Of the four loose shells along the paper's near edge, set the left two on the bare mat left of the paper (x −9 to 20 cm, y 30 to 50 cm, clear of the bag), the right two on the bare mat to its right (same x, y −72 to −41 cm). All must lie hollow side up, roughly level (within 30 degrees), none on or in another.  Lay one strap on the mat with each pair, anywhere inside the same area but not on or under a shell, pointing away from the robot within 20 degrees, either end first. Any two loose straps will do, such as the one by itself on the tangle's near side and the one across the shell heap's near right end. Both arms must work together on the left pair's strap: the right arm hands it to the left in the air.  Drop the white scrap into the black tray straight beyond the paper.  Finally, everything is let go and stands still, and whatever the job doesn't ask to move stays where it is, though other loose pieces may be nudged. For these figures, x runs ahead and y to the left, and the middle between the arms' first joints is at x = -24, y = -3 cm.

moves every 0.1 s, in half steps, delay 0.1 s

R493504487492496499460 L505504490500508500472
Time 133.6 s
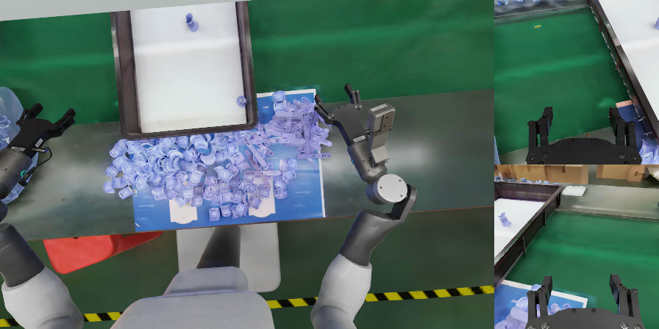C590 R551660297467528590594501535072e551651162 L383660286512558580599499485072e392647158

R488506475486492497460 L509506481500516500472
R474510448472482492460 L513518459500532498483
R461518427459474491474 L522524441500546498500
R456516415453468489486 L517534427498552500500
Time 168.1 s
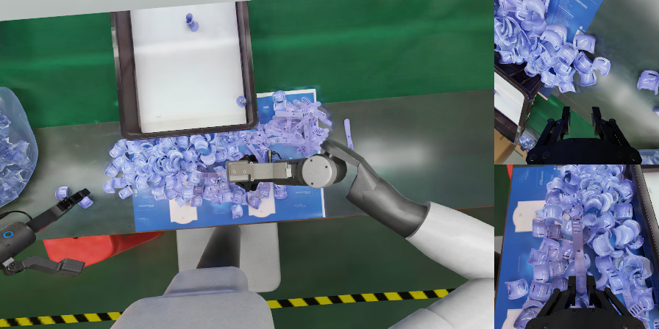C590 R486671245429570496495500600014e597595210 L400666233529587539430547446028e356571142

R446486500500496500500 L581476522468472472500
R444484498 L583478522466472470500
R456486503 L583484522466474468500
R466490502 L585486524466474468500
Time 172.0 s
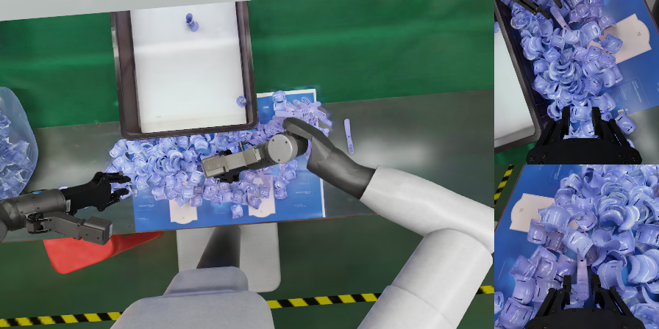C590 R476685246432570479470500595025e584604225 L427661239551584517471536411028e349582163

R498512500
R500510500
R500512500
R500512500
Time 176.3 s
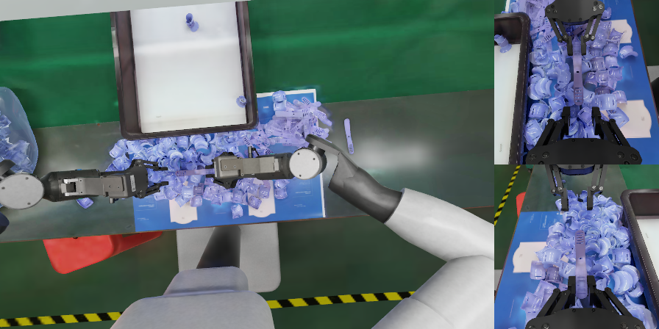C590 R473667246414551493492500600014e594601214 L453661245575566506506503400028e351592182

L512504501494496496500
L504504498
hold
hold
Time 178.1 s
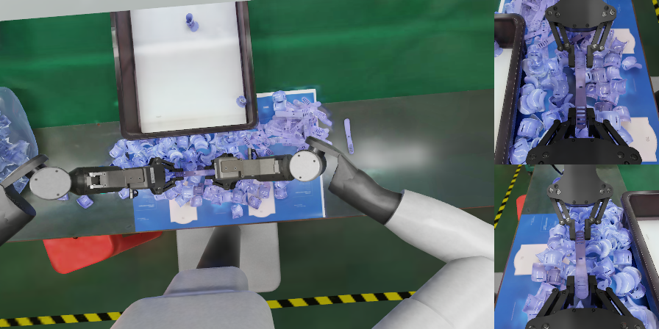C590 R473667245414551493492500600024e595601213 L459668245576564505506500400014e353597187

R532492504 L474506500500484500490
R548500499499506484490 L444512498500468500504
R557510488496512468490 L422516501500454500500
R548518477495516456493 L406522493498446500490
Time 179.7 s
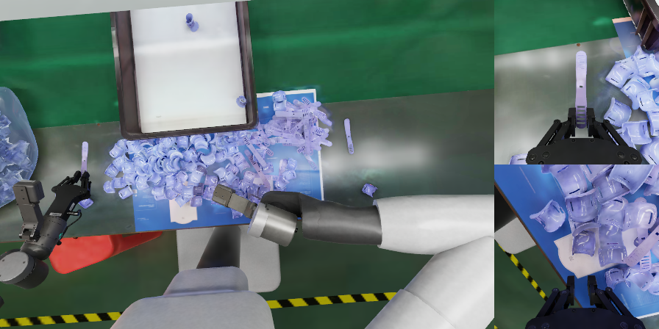C590 R512683220502600494535505594017e586591228 L383685246505564577600500494014e350578159

R502500506 L474538496498490500490
R502500504e493472512 L492534499500498500504
Re489464515 L496532500
R504500506 L500518498500500500514
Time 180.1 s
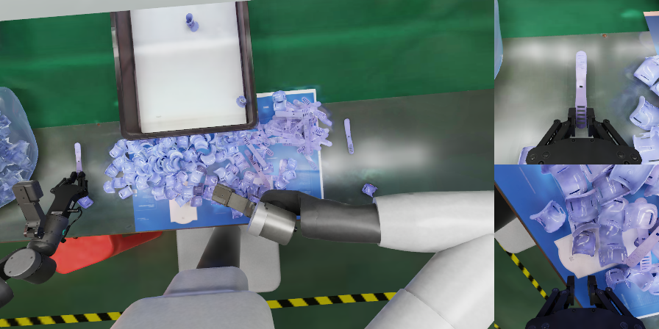C590 R512683220502600494535505593017e584589229 L378692245498564577600500502014e350582162

L500504500500500500513
L500498500500500500509
Re496482506
Re496482506
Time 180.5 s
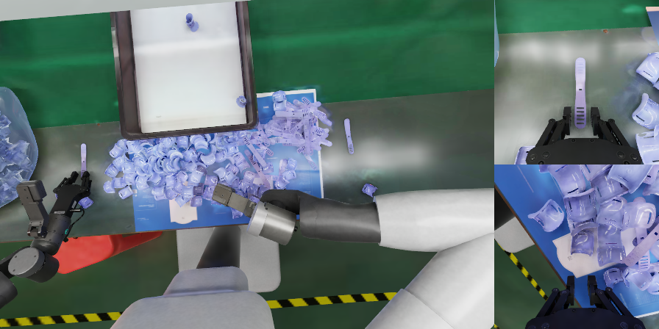C590 R512683220502600494535505593017e583586230 L378694245498564577600500502025e349583163

R502498502
R502500500
hold
hold
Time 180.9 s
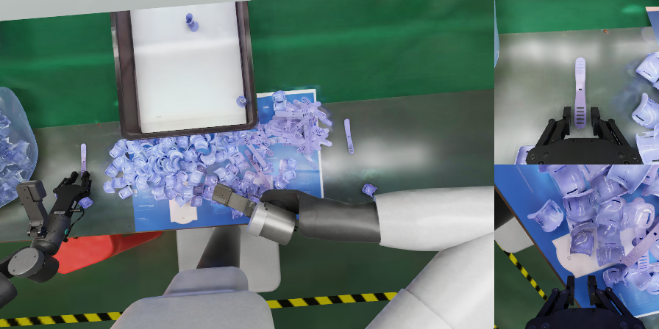C590 R512683220502600495535504594017e582585232 L378694245498564577600500502025e350583163

hold
R486510499504504502500 L500484502
R470520496506508502500 L500468502
R463530489506508502500 L498432496
R463538491506508502500 L501402488
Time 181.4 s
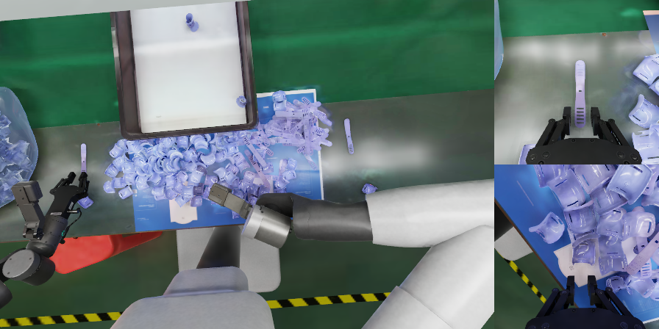C590 R508686220500600498539501592017e580587234 L378689244498565576600500502025e350578160

R479538490e471522518 L500392476
R494532496 L500394468
R502522500500500500483 L500424474504504496500
R502512498500500500483 L501450486507508492500
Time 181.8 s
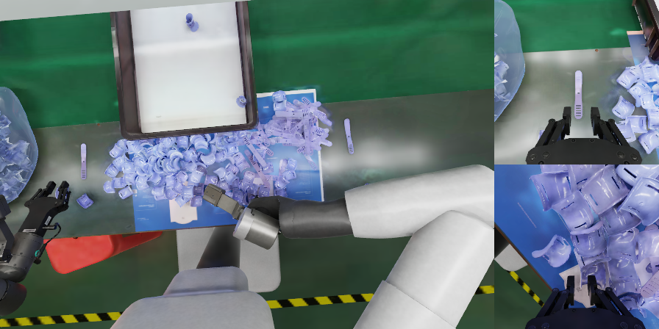C590 R504693220499600500541500591012e574591237 L378669239500564577600499501025e355561149

R500506498500500500493 L497478492502504496500e512470497
L494494496e504488506
R504494496
R508484495
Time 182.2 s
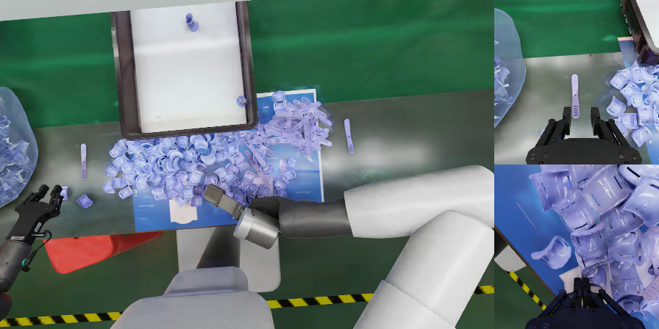C590 R504693219499600500541500591001e575591237 L378664238503563578600497498025e358555147

R517460493494500498500
R525444492490500493500
R516454499494500494500
R510468503494500496500
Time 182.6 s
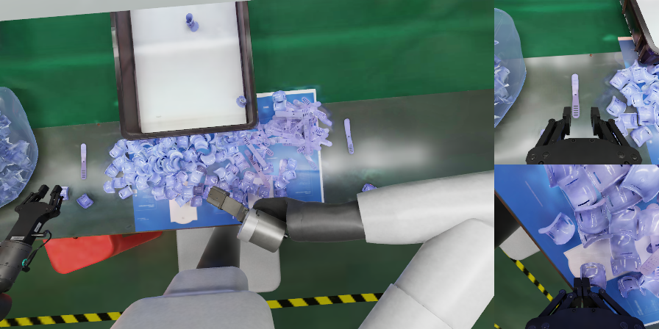C590 R508685217502600495541504591001e578586235 L378665238503563578600497498025e358555147

R504484502
R500494506
hold
hold
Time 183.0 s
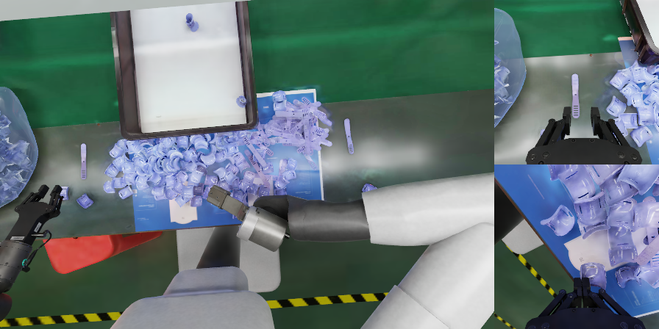C590 R509682217504600492541505591001e580583234 L378664238503563578600497498025e358555147

hold
R513498511
R525496520
R553492540504506500500
R576488555504508502500
R592484563504510502500e579476407
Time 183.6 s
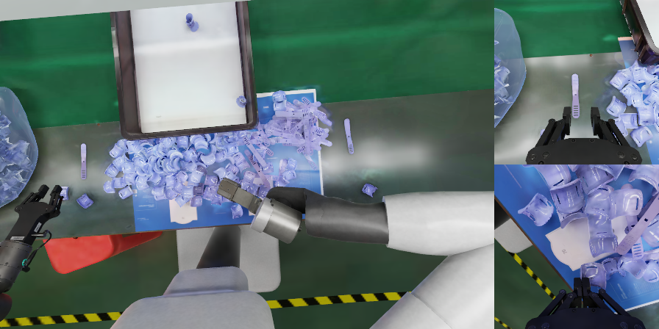C590 R517681223503600494542504591001e586582227 L378664238503563578600497498025e358555147

R597484569504512502500e565472408
R608490564504512500500
R610496556504514500500
R614504540502512500500
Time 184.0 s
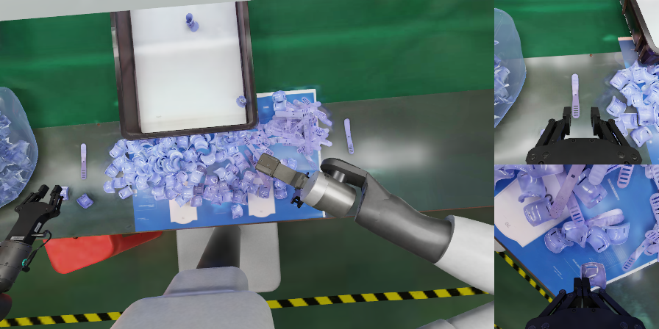C590 R541679237501600497549502587001e601579205 L378664238503563578600497498025e358555147

R618512530502512500500
R619522516502512502500
R618528508504512502500e517542399
R606530501502512502500
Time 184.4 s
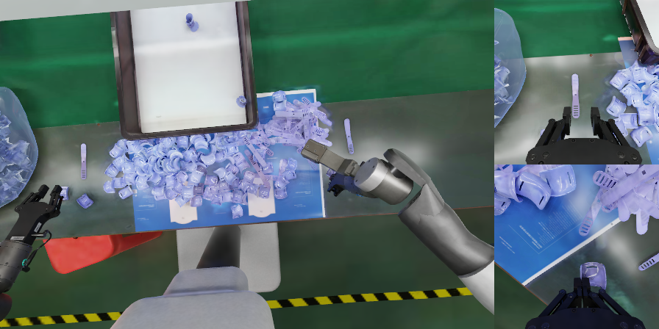C590 R562682242501600499553501585001e606581189 L378664238503563578600497498025e358555147

R596528499500510502500
R564532498
R534538496
R512538495
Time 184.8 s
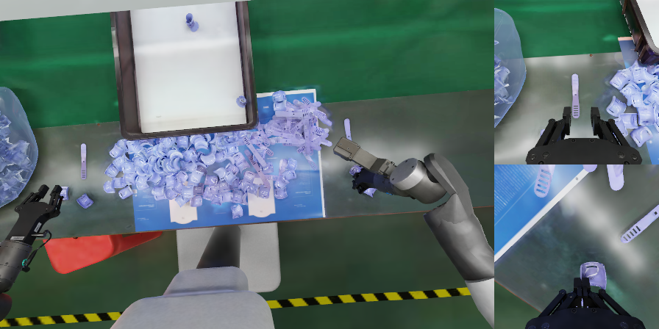C590 R579688243499600500558500582001e607586178 L378664238503563578600497498025e358555147

R504536494
R502520494500500500516
R503506492500500500516
R500502496500500500512e500494502
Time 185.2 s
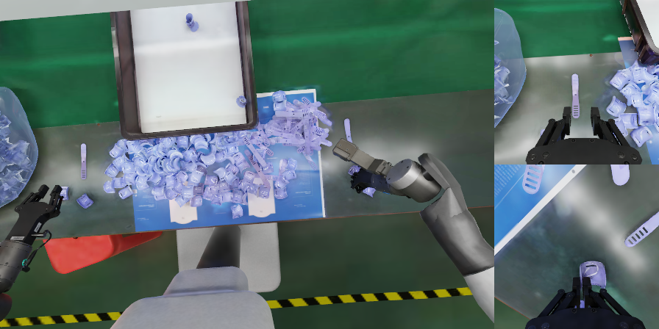C590 R580693242499600501558500581013e607584181 L378664238503563578600497498025e358555147

Re499492508
R498502498
hold
hold
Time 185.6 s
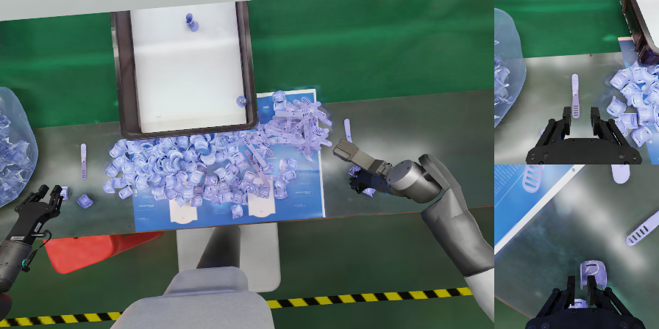C590 R580693242499600501558500581015e607584181 L378664238503563578600497498025e358555147

hold
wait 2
R498484500
R500466500
R500426504
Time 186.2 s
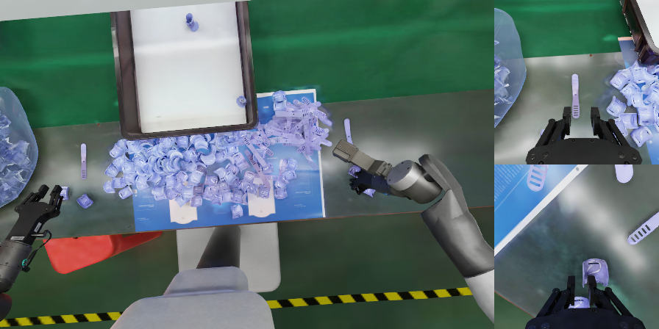C590 R580690242499600500558501582015e607584178 L378664238503563578600497498025e358555147

R500394504
R497382510
R497382510
R499412510e499482486
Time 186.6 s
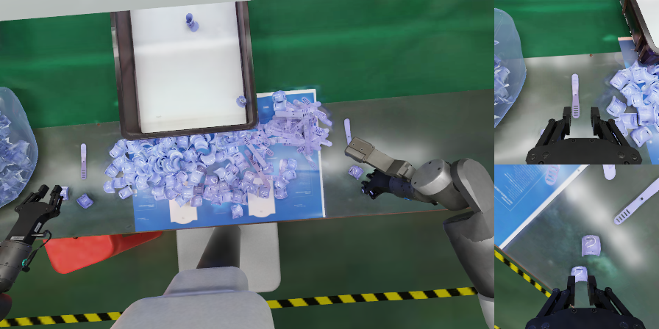C590 R580667241499600499558501582015e607585171 L378664238503563578600497498025e358555147

R500444506e500478496
R502476498
R502494500
hold
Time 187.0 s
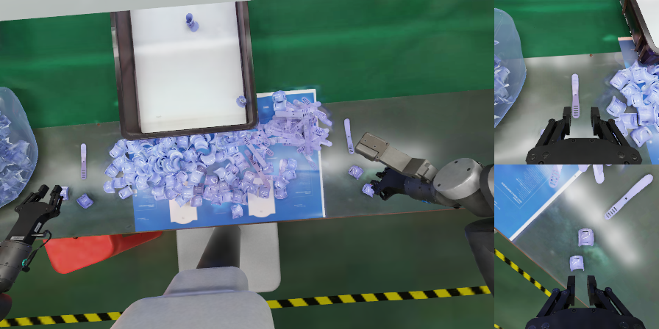C590 R579660242499600501558500582015e607583169 L378664238503563578600497498025e358555147

hold
hold
hold
hold
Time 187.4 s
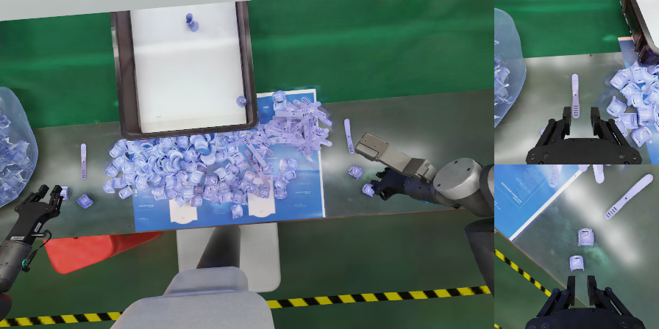C590 R579660242499600501558500582015e607583169 L378664238503563578600497498026e358555147

hold
hold
hold
hold
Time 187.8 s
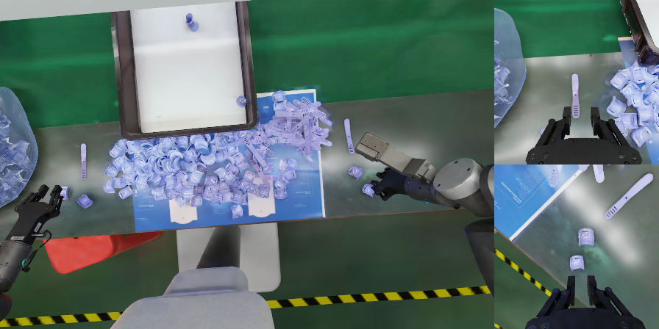C590 R580660242499600501558500581015e607583169 L378664238503563578600497498026e358555147

hold
hold
hold
hold
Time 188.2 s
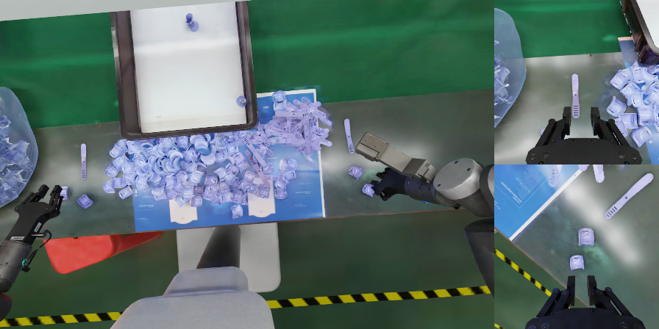C590 R580660242499600501558500581015e607583169 L378664238503563578600497498026e358555147

done
